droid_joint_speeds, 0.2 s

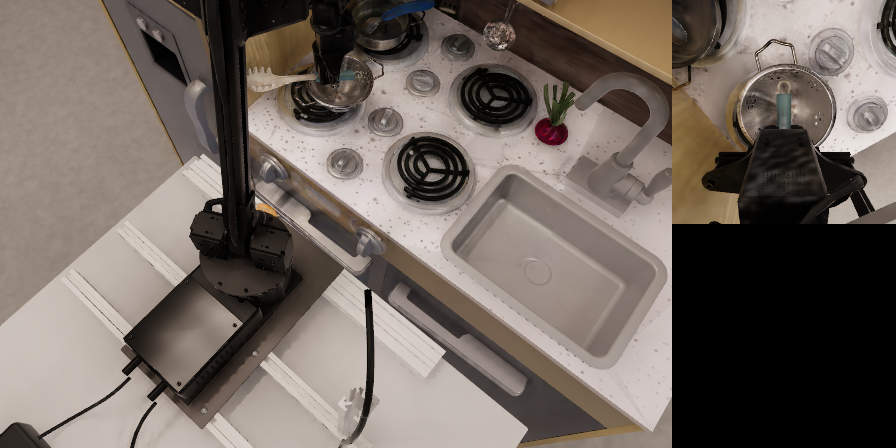R joints 26 17 24 1 45 59, 281 132 57, 2 0 -100, -58 -82 -2, 13. Camera -101 -211 660, 32 27 -91, 65 -76 0

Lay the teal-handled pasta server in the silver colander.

[0.00, 0.09, 0.01, 0.00, -0.10, 0.01, 1.00]
